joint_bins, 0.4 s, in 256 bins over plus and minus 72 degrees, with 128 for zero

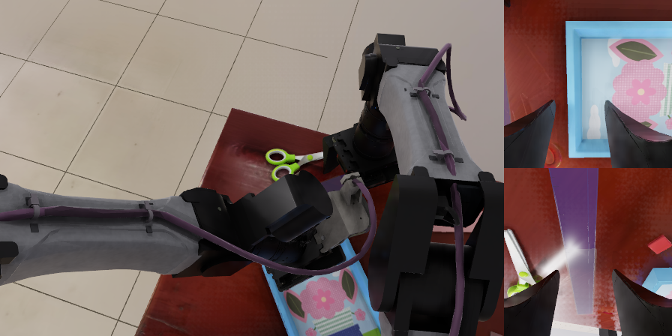R joints 13 142 122 -73 0 63, 430 -126 26, -5 0 -100, -77 -64 4, 53. L joints -51 113 68 -5 1 1, 293 -102 34, 39 -51 -77, -79 -61 0, 48. Camera 76 -96 698, 44 15 -89, 32 -95 0

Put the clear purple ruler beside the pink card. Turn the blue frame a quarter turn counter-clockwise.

128 128 124 132 128 128 152 128 128 128 129 128 128 140
